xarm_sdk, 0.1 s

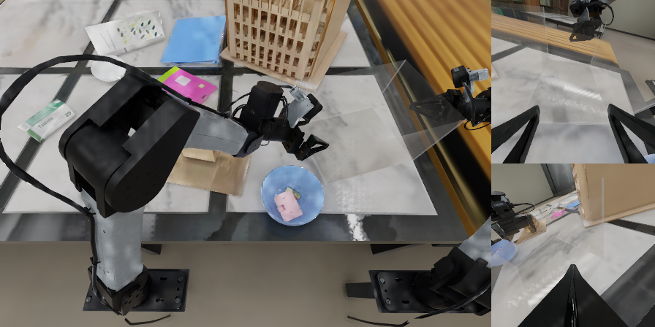R 443 -392 107, 39 87 -30, 84 -47 -28, 0. L 357 -99 99, 20 -91 -35, -94 -28 17, 98. Camera 2 77 556, 50 0 -87, 0 -100 0
right.set_servo_cartesian([443.1, -391.5, 107.2, -136.5, -65.9, 19.9])
right.set_gripper_position(0)
left.set_servo_cartesian([356.8, -98.9, 99.4, 153.8, -66.7, -49.3])
left.set_gripper_position(848)

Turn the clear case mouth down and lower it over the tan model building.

right.set_servo_cartesian([429.0, -378.7, 101.0, -132.2, -63.7, 16.3])
left.set_servo_cartesian([370.2, -111.5, 106.7, 154.4, -71.4, -57.4])
left.set_gripper_position(850)
